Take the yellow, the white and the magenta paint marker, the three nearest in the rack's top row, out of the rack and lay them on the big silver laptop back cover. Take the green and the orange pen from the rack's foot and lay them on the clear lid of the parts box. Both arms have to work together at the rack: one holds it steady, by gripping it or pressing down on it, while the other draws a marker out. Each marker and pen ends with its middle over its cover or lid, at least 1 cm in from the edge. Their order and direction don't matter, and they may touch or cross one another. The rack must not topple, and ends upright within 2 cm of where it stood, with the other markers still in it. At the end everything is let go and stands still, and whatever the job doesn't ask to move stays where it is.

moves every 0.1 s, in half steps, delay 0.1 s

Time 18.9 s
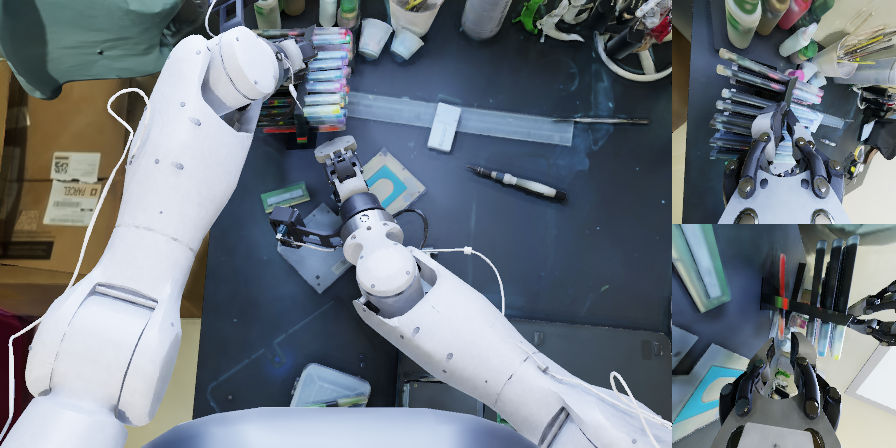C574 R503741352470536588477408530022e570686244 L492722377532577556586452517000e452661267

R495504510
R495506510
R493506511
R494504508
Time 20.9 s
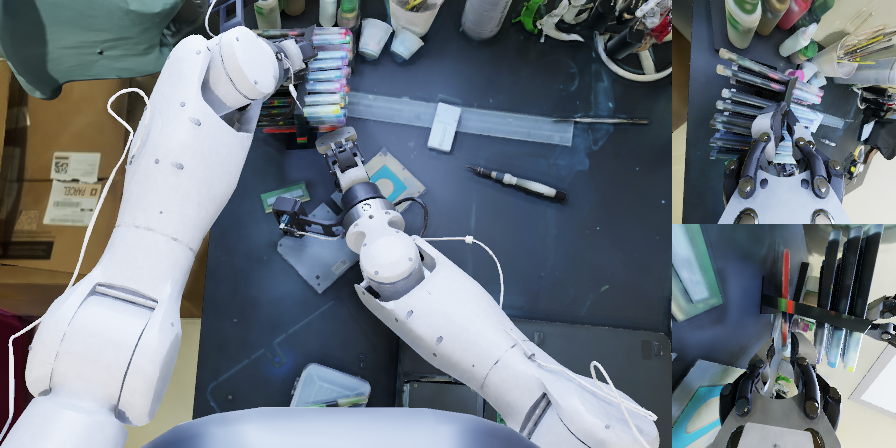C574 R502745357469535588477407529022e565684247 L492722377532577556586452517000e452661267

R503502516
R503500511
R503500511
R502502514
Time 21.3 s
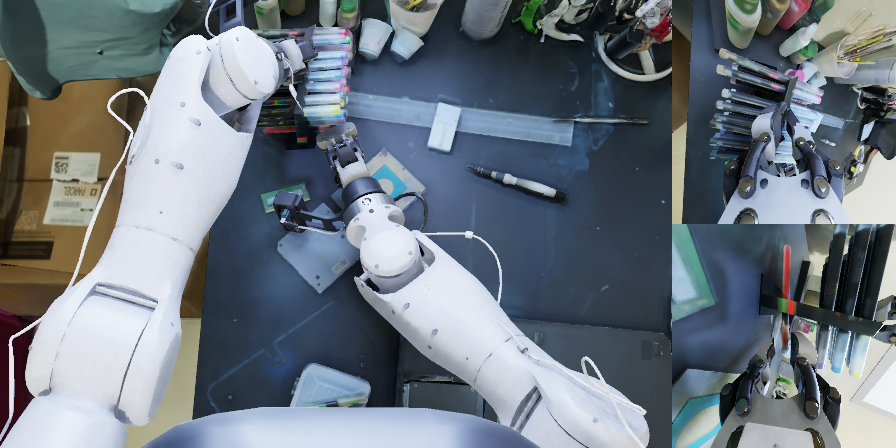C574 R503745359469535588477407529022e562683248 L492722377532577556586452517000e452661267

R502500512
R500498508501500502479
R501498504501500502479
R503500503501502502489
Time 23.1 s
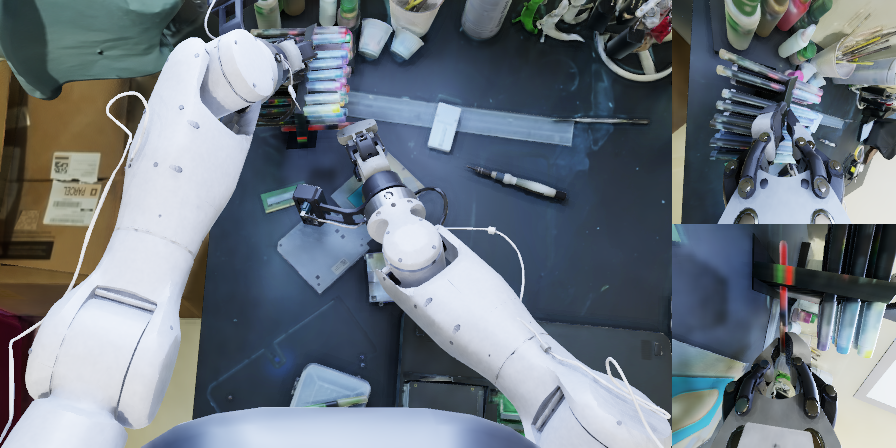C574 R513743360469534589479407529007e571683247 L492722377532576556586452516000e451662267

R573482493494500500494 L496512495
R570482490490502501494 L496512495
R554478486480504502494 L496512495
R535480479467506502494 L496512495
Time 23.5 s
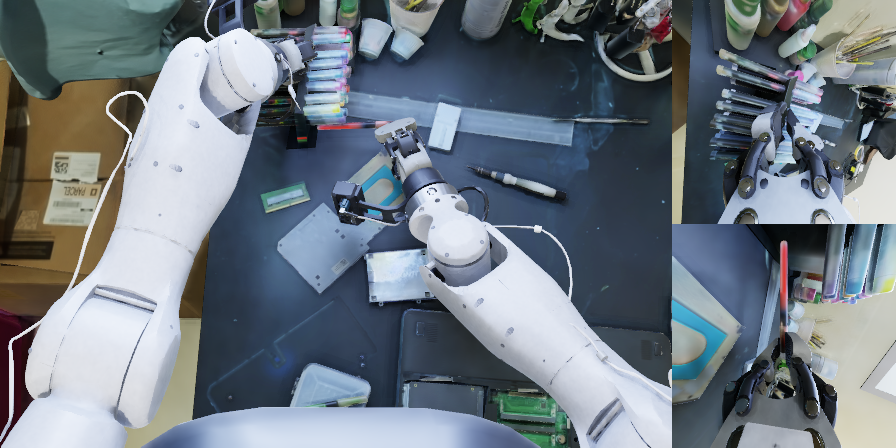C574 R526741358471543585480410539007e583682244 L492722377532576556586452516000e451662267

R520470477466508504494 L496508495
R516468476468508505494 L499504496
R504474459472504504494 L499502498
R498478444476500505494 L500500500
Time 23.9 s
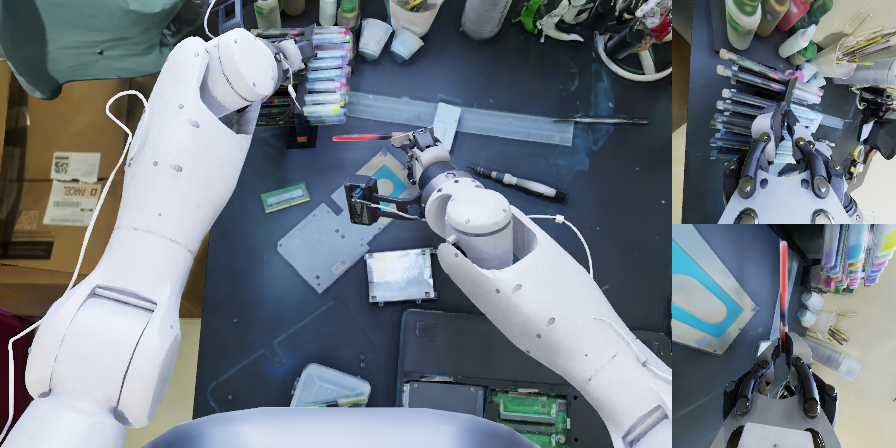C574 R530736351474563573485422561007e590680242 L492722377532576556586452517000e451662267

R489488434483498505494
R490496432489496503494
R485500427490494503495
R486500427490496503494
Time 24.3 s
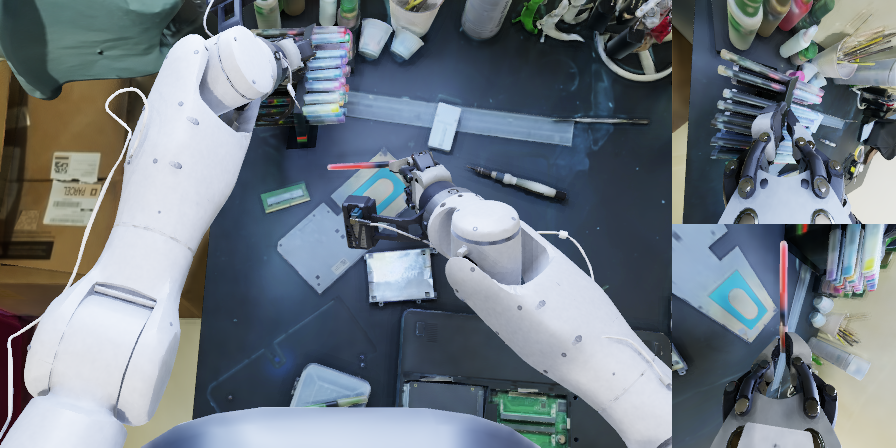C574 R527735338471569566486429569007e595680237 L492722377532577556586452517000e451661267

R485498427489496503494
R485498427489496503494
R485496429490496503495e514510462
R485498427489494503494e514508462
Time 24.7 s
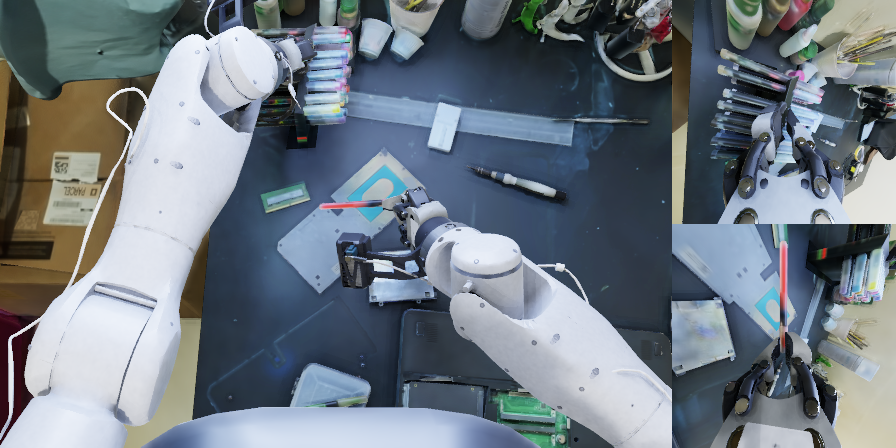C574 R524734323468574560486434574007e599681231 L492722377531577556586452517000e451661267

R485500427489496505495
R487498429489496503494
R485498427489496503495
R485496429490496503495
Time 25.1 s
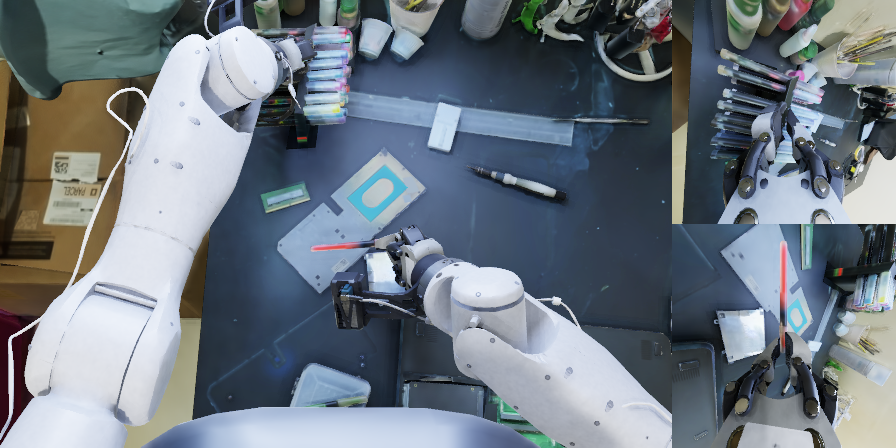C574 R521734309464577552486440579007e602682224 L492722377531577556586452517000e451661267

R484498425489494503494
R484498425489494503495
R487498429490496503494
R485498427489496503494
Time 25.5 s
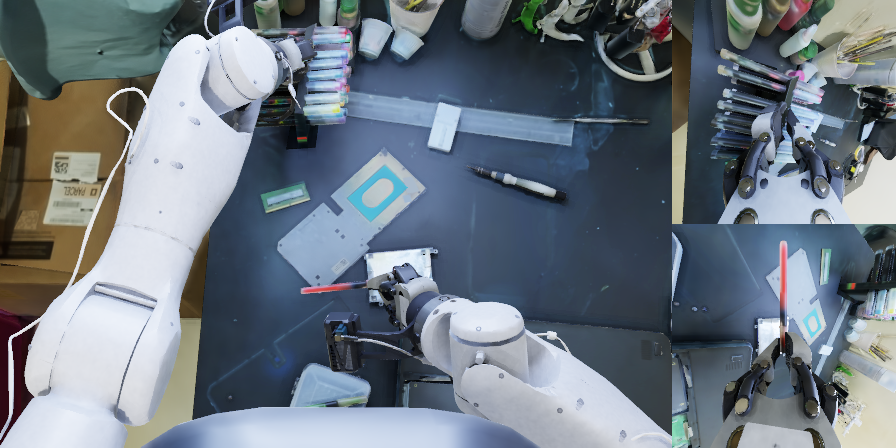C574 R518733295461580545485446583007e604682219 L492722377531577556586452517000e451661267

R485498427489496503494e518490482
R485498427489496505494e518488484
R486500425489494503494 Le490498503
R485500423489494503494 Le490498503
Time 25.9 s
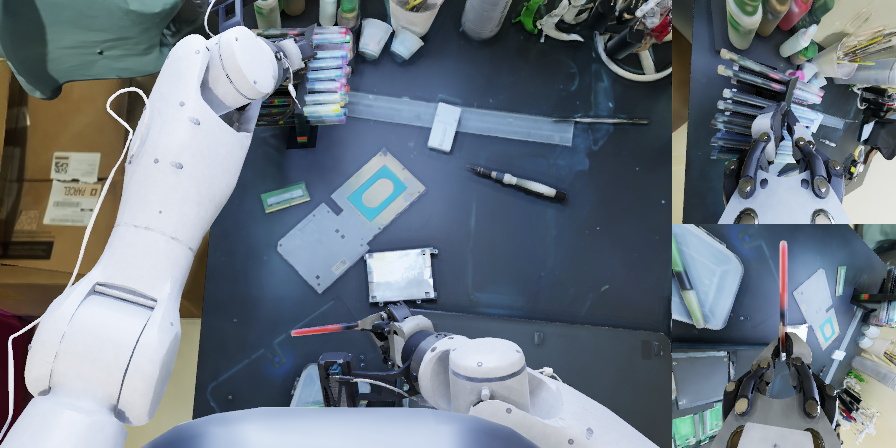C574 R515733281458582538485453587007e607681215 L493722376532577555586451518000e451661267

R483498424489494503494 L495498504
R483500424489496503494 L497498503
R481498424489496503494
R483500422489494503494
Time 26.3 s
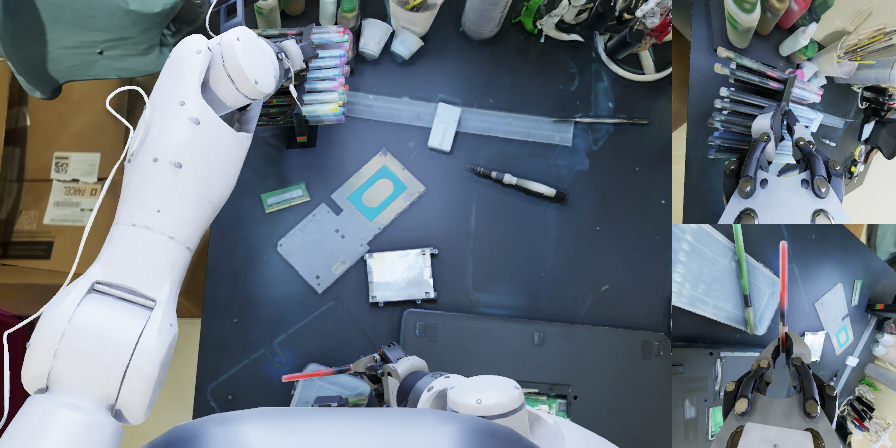C574 R512733267455584530484459590007e609680210 L493722377532577555586452517000e451661268

R485502429489494503494
R488506439490496503495
R490506451492498502494
R495516468
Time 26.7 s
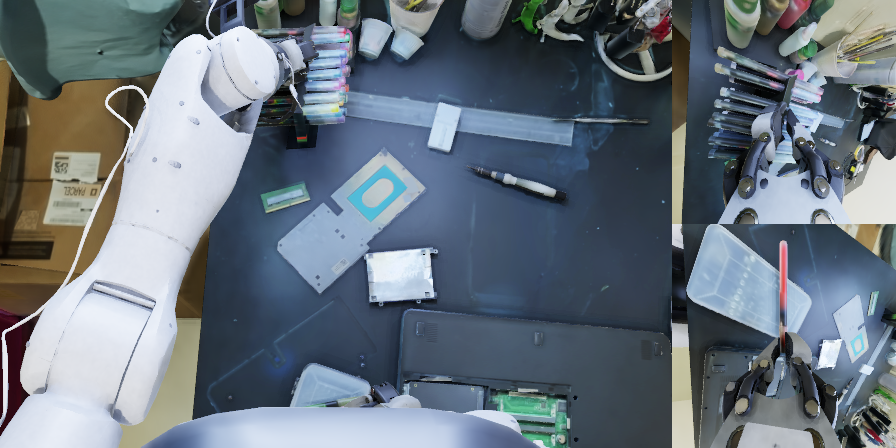C574 R509733255453585524483465592007e610680207 L493722377532577555586452517000e451661268

R497522484
R499524490
R499520490
R498518492
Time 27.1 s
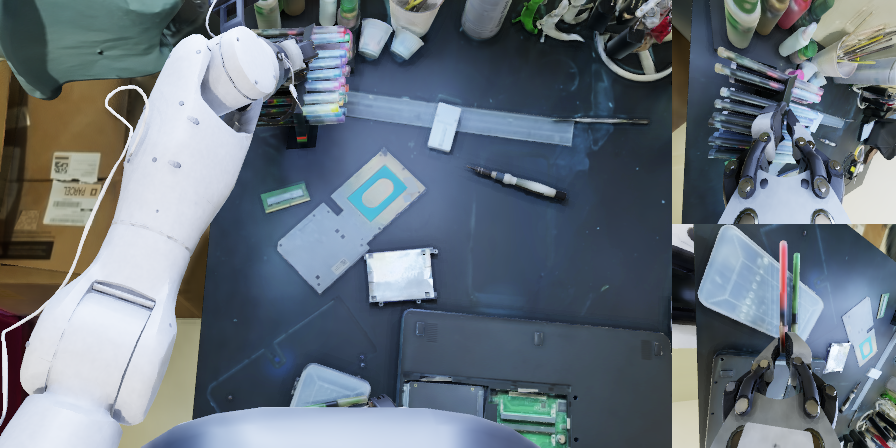C574 R509737254453585524483465592007e609680206 L493722377532577555586452517000e450661268

R498512492
R496510495
R496510495
R496514495
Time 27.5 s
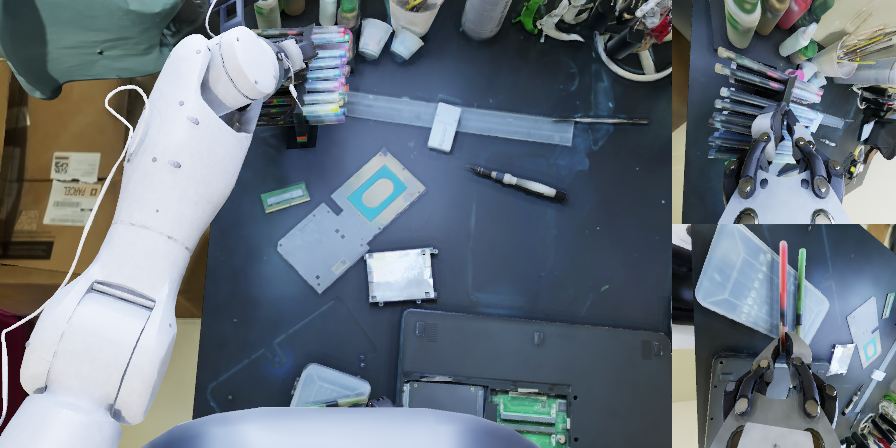C574 R509740253453585523483465592007e609681205 L492722377532577556586452517000e450661268

R496510495
R496504495
R497500497
R497500497
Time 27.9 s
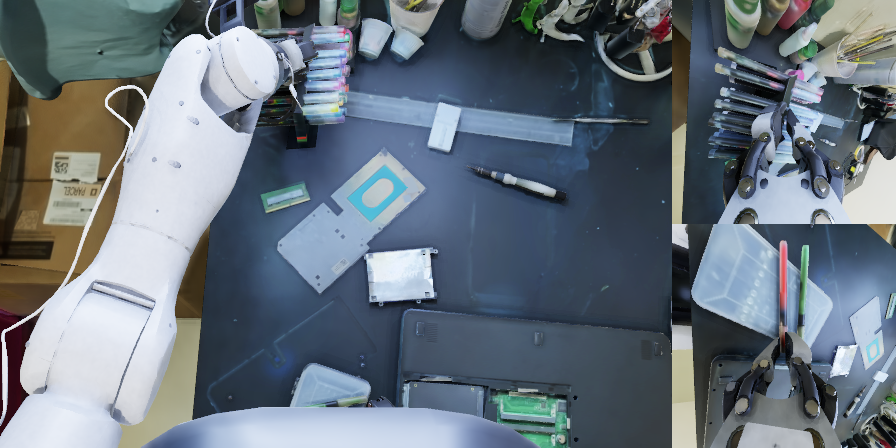C574 R509741253453585523483465592007e609681205 L492722377532577556586452517000e450661268

R497500497
R497500497
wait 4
R500498500498498501514
R500498500498498501512
R501484504500500500513
R502472501500500500506
